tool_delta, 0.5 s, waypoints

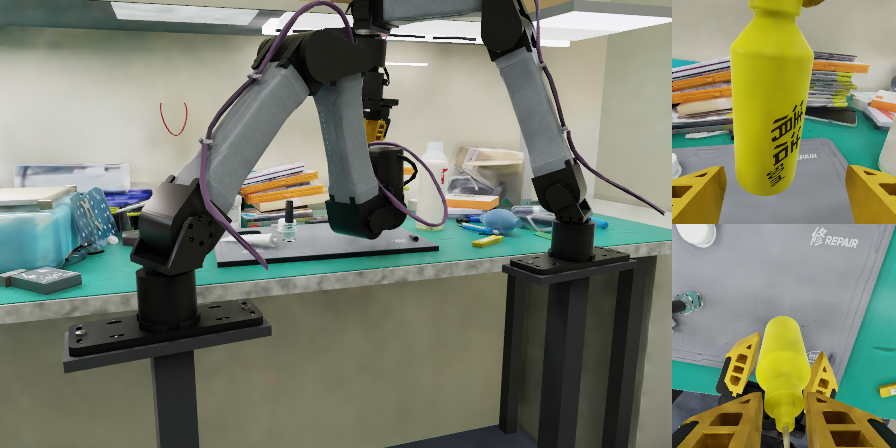R 53 46 1027, -7 100 4, 90 5 43, 20. L 58 139 1012, -14 -3 99, 99 -3 13, 65. Camera 238, 0 19 98, 100 1 0

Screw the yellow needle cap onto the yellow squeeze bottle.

R494507521495492496489 L489504503497498503501
